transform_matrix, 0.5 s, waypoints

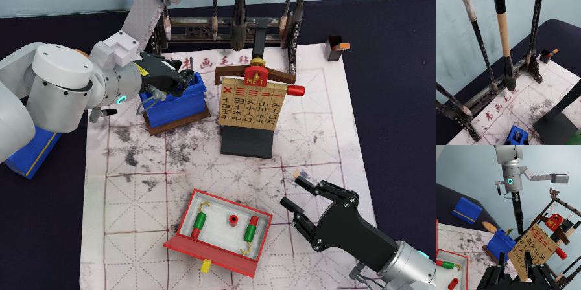R 367 -67 185, 63 77 8, 57 -54 61, 27. L 588 82 159, 51 -49 -70, -68 -73 1, 17. Camera 164 52 808, 41 -3 -91, -6 -100 0
right matrix: -0.516 0.575 0.635 0.367 0.342 -0.541 0.768 -0.067 0.785 0.613 0.083 0.185; gripper: 0.027
left matrix: 0.518 -0.684 0.513 0.588 -0.474 -0.729 -0.494 0.082 0.712 0.013 -0.702 0.159; gripper: 0.017

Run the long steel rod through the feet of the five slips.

right matrix: -0.515 0.576 0.635 0.367 0.341 -0.542 0.768 -0.067 0.786 0.612 0.083 0.185
left matrix: 0.514 -0.690 0.509 0.603 -0.483 -0.724 -0.493 0.067 0.709 0.007 -0.706 0.139; gripper: 0.018
